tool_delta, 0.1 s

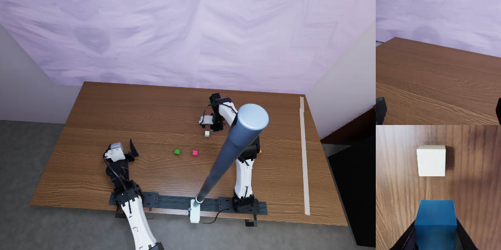R 178 935 500, 0 100 -1, 3 1 100, 25. L -300 803 340, -23 11 97, 97 -7 24, 96. Camera 1009, 2 87 49, 100 -2 0

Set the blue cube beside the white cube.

R498496525499500501475 L500500500500500500501
